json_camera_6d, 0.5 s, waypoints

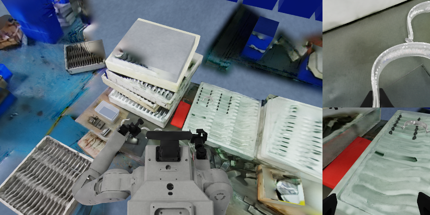R 256 171 1440, -1 -63 78, 100 0 2, 89. L -170 177 1549, 44 10 89, 63 67 -39, 7. Camera 1479, 3 -52 -85
{"right": {"position": [0.256, 0.171, 1.440], "rotation": [0.012, -0.779, -0.627, 1.000, 0.004, 0.015], "gripper": 0.089}, "left": {"position": [-0.170, 0.177, 1.549], "rotation": [0.639, -0.732, -0.237, 0.628, 0.675, -0.387], "gripper": 0.007}}

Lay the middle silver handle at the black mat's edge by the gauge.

{"right": {"position": [0.258, 0.171, 1.441], "rotation": [0.012, -0.779, -0.627, 1.000, 0.004, 0.015], "gripper": 0.089}, "left": {"position": [-0.176, 0.247, 1.515], "rotation": [0.638, -0.732, -0.239, 0.630, 0.674, -0.385], "gripper": 0.000}}
